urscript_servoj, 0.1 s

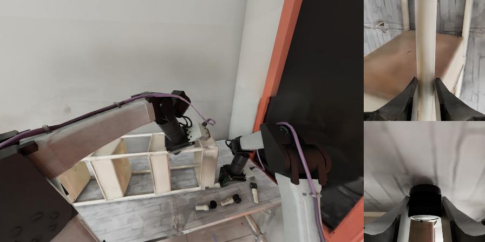R joints 1 120 80 -50 -13 80, 369 -149 17, -1 23 -97, -98 -20 -3, 28. L joints -32 87 93 -66 1 51, 307 69 261, 43 -27 -86, -90 -17 -39, 15. Camera -83 10 557, 92 8 -39, 7 -100 -3
servoj([0.0248, 2.0992, 1.3949, -0.8761, -0.2304, 1.3883]) # right
rq_move(172) # right
servoj([-0.5585, 1.5099, 1.6227, -1.1489, 0.0093, 0.8938]) # left
rq_move(211) # left

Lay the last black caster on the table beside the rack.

servoj([-0.0770, 2.0860, 1.5106, -1.0073, -0.1824, 1.2809]) # right
rq_move(255) # right
servoj([-0.5579, 1.5157, 1.6349, -1.1667, -0.0143, 0.8906]) # left
rq_move(255) # left
